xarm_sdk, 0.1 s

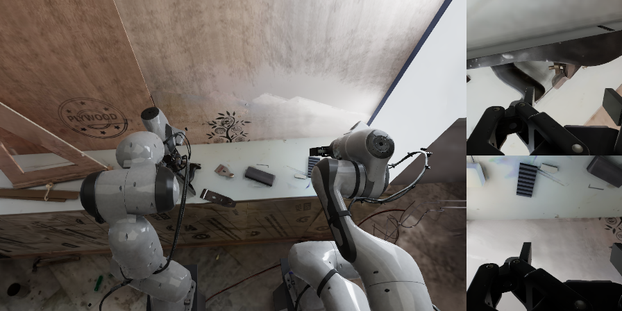R 351 -331 390, 49 2 -87, 2 100 3, 89. L 543 263 124, 7 -8 -99, 87 49 2, 80. Camera -154 20 1229, 52 -2 -85, -6 -100 -2
right.set_servo_cartesian([350.5, -330.8, 390.1, 177.8, 29.2, 177.8])
right.set_gripper_position(850)
left.set_servo_cartesian([542.5, 262.7, 124.2, 178.7, 6.2, 119.0])
left.set_gripper_position(768)

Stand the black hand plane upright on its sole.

left.set_servo_cartesian([549.9, 256.6, 116.7, 180.1, 6.1, 116.2])
left.set_gripper_position(765)
